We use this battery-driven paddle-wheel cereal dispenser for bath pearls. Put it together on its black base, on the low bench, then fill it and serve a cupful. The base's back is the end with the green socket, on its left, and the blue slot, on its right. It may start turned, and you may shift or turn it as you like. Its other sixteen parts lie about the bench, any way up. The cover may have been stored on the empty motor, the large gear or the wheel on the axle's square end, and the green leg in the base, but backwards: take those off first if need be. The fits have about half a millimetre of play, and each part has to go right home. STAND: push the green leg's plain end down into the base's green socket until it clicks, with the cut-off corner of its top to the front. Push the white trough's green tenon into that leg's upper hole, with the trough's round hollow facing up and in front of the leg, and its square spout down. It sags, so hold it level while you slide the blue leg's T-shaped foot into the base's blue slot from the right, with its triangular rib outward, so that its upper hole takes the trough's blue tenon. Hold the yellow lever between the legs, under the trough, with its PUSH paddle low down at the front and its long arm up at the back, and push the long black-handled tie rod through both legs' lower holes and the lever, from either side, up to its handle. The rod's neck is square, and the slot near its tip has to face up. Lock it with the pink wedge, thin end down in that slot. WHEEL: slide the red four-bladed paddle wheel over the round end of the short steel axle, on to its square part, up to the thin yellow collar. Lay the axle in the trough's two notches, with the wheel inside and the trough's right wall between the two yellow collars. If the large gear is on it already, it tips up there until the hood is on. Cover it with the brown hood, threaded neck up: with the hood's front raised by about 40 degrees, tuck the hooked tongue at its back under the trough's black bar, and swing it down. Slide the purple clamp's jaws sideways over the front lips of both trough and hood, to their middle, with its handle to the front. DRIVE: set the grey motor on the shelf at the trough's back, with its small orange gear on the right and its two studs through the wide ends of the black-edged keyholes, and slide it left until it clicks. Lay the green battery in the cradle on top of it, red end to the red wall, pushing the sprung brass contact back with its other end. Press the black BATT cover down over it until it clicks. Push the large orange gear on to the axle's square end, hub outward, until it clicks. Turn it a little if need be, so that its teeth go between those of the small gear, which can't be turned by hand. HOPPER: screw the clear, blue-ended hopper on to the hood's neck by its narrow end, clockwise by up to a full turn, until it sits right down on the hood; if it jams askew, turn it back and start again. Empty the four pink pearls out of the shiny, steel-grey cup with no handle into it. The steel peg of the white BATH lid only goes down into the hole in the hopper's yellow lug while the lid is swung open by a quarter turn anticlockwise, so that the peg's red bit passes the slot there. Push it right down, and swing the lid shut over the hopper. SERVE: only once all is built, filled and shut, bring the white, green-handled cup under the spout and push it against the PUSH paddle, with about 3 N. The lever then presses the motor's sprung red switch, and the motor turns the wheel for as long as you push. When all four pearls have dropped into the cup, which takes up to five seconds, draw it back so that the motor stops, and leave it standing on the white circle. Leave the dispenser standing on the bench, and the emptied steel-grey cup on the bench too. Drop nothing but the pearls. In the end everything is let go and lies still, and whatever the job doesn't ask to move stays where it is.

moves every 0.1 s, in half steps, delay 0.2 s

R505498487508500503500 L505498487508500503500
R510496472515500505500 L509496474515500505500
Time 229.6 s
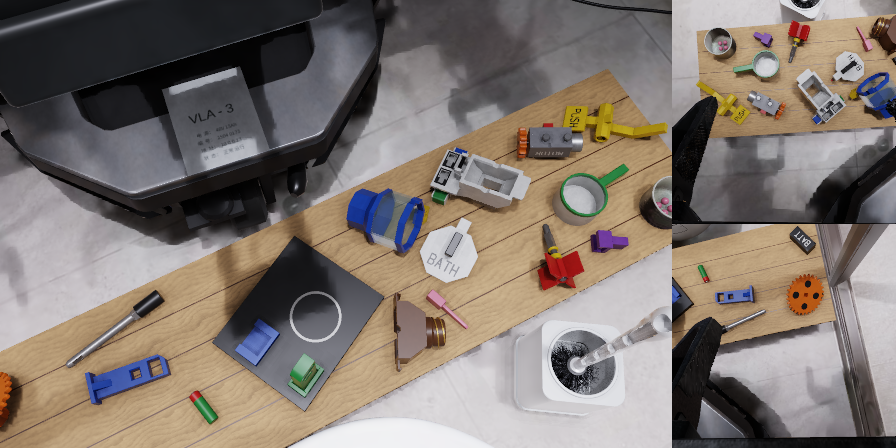C569 R396607287522573436404504471101 L552607346527575440408503462101

R518502451524500509500 L519500452524500509500
R522508438528500510500 L526508439528498510500
R527528431532500512500 L527526431531498513500
R528540427532500512500 L529538430533498514500
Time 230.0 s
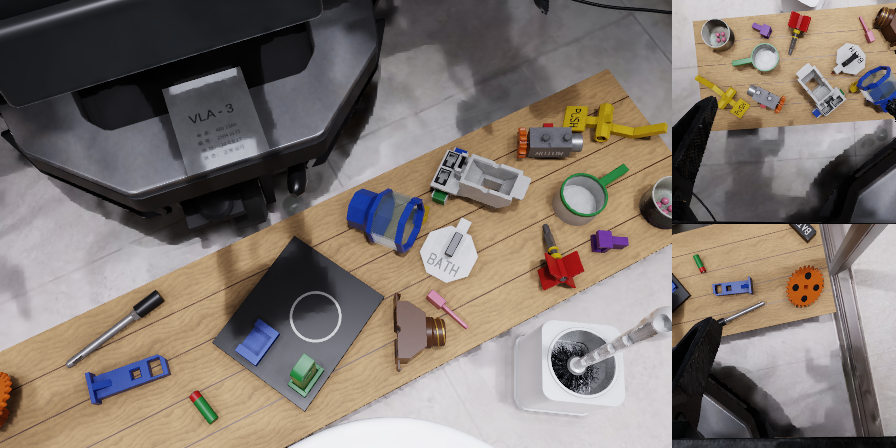C569 R399607282519581445404503471101 L554607340524583449408503462101

R528562429534500512500 L531558432534498512500
R525574430532502512500 L534572434533498510500
R571600428521480507488 L502582430523458525491
R618620421506458500488 L476584425512416536491
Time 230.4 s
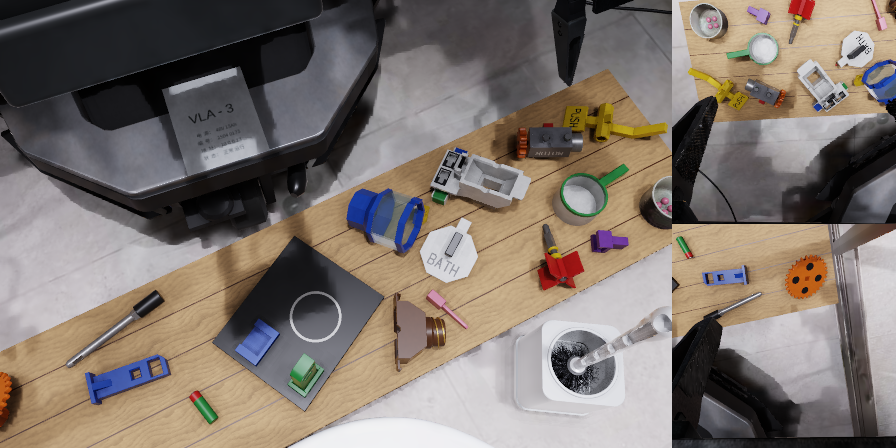C569 R404616269512593464404502472101 L559615328517593468408503462101

R630616451504456495487 L453574430507426534488
R610602478503468499493 L455564443508438526493
R603586499499474497490 L447560453508440520490
R606584506497474497493 L442562456509442516493
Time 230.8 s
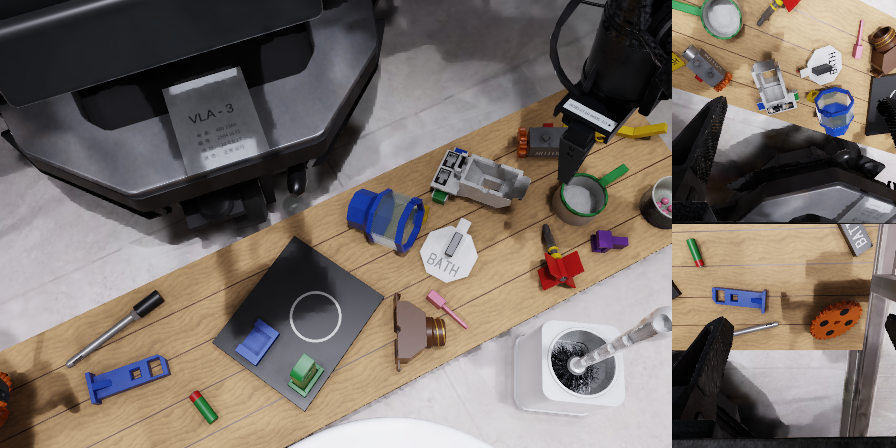C569 R422637257518594473413502451086 L555630315508598483438492422088

R602584528499474497490 L427566461509442516489
R601582538497476497493 L422566463510440514492
R598576552497476497494 L409566469509440512494
R595574562497476497500 L403566474510440508500
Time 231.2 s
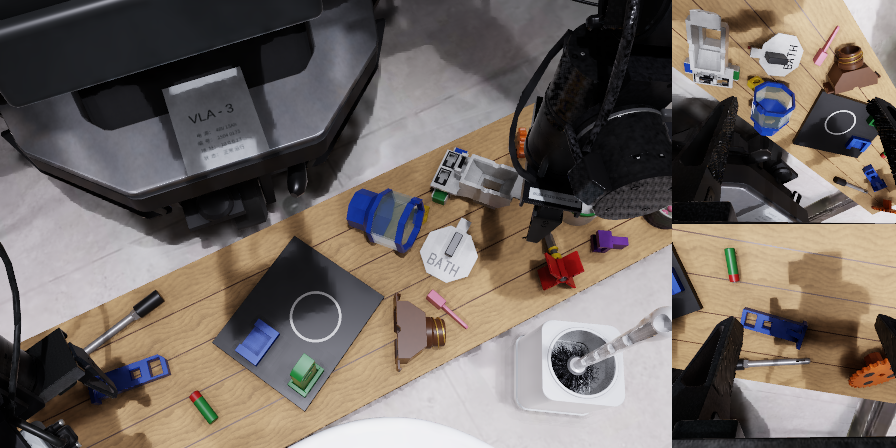C569 R442653259524593474423502437075 L544641307503600491482492402075

R591568573497476497500 L388566485509440505500
R586566580497478497500 L383564490507440505500
R580562590497478497500 L399552498507456505500
R574558595495478496500 L424538498506468502500
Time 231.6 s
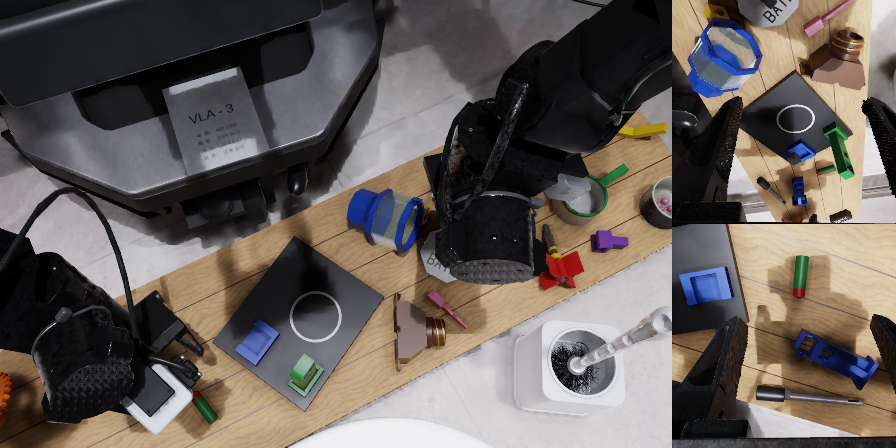C569 R459666270530592475434501425071 L525654303501600498530498405071

R555546571497484497500 L461520497502484501500
R538536543499492497500 L484508496
R520522509
R510516497
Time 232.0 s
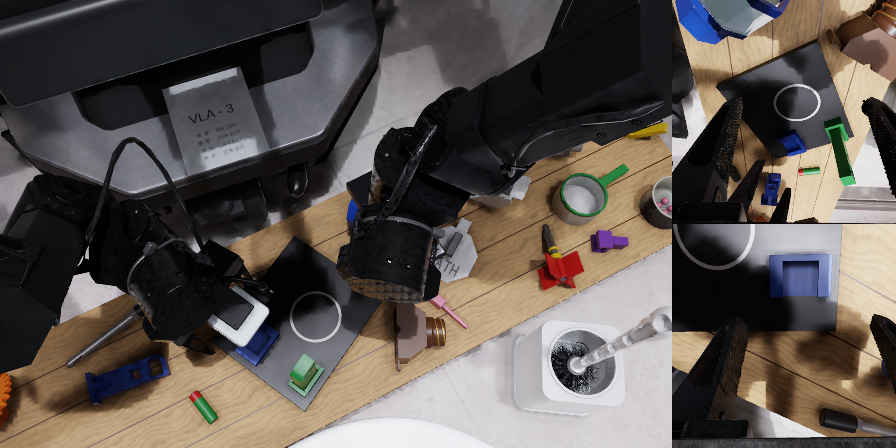C569 R471677286534591478445501417071 L513660304500600501548501412071

R504508495
R503504497
hold
hold
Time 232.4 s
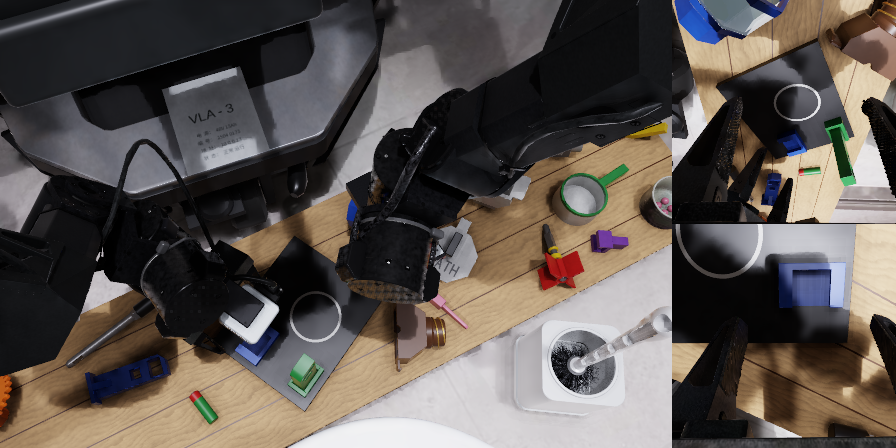C569 R473679286535591477444501417071 L513660303500600501548501412071

hold
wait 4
R505514493500500500495
R508528490500500500495
R509532488
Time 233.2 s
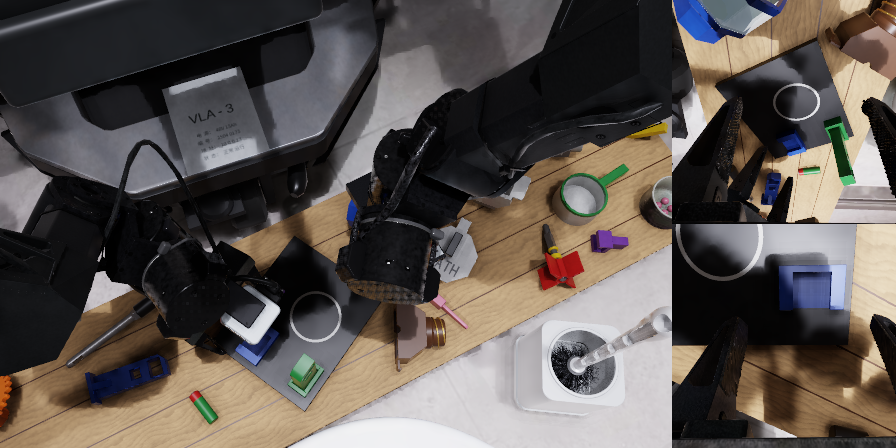C569 R473679286535591477444501417070 L513660303500600501548501412071

R506522496
R508514496
R508514496
R506516496
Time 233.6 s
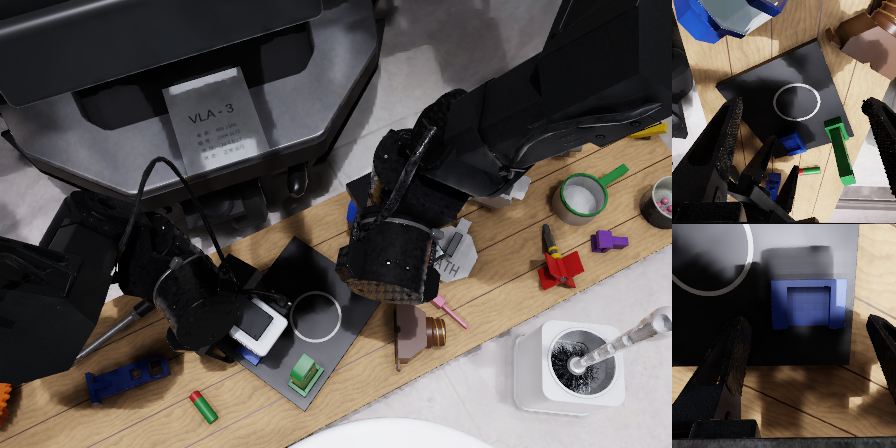C569 R475684284535591476444500417067 L513660303500600501548501412071

R506516496
R505510498
R505508498500500500495
R504510499500498500495
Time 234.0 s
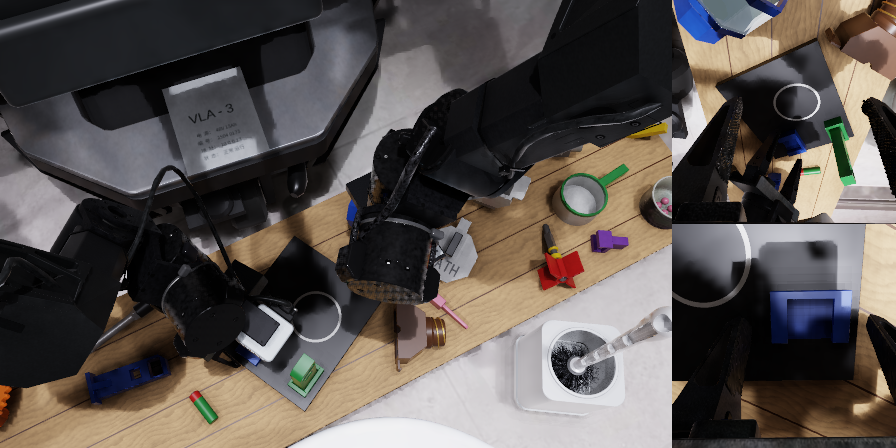C569 R476687283535591476444500417067 L513660303500600501548501412071

R504510499
R502506501502500501460
R502502501502500501460
R500500500500500500460
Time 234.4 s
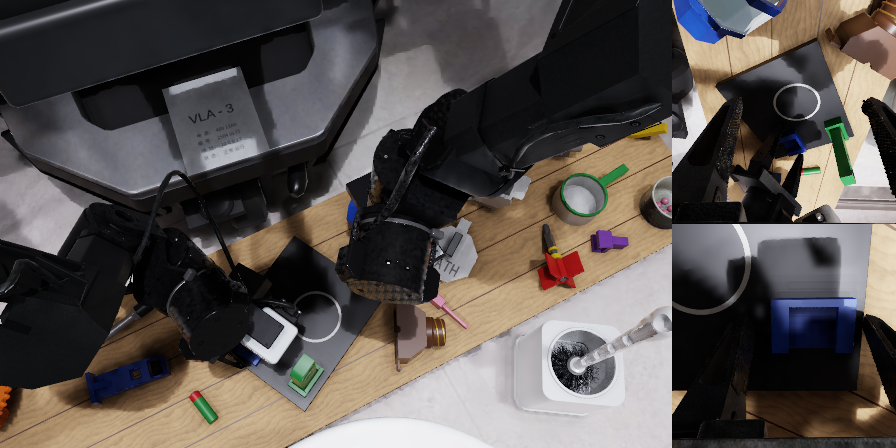C569 R476688283535591476444500417056 L513660303500600501548501412071

R501500503501500498460
R503500503503500499460
R501500504503500499460
R503500503
